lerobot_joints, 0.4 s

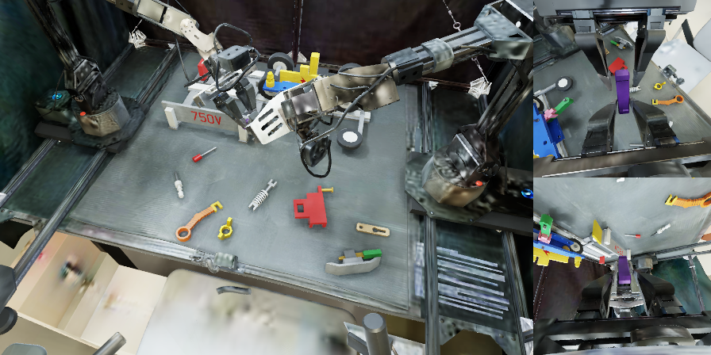R joints 25 1 13 -44 57 -106, -74 -13 218, 36 58 -73, -87 50 -3, 34. L joints 2 -3 25 -41 32 60, -58 13 192, -35 -64 -69, -87 49 -2, 20. Camera -563 -161 708, 57 15 -81, 25 -97 -1
{"right_j1.pos": 25.4, "right_j2.pos": 1.2, "right_j3.pos": 12.8, "right_j4.pos": -44.0, "right_j5.pos": 57.3, "right_j6.pos": -105.6, "right_grip.pos": 57, "left_j1.pos": 2.5, "left_j2.pos": -3.1, "left_j3.pos": 25.3, "left_j4.pos": -41.3, "left_j5.pos": 32.4, "left_j6.pos": 59.7, "left_grip.pos": 34}

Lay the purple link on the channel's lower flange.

{"right_j1.pos": 25.2, "right_j2.pos": 1.9, "right_j3.pos": 12.7, "right_j4.pos": -44.3, "right_j5.pos": 56.8, "right_j6.pos": -105.1, "right_grip.pos": 57, "left_j1.pos": 2.7, "left_j2.pos": -0.8, "left_j3.pos": 25.4, "left_j4.pos": -42.8, "left_j5.pos": 32.3, "left_j6.pos": 60.0, "left_grip.pos": 10}
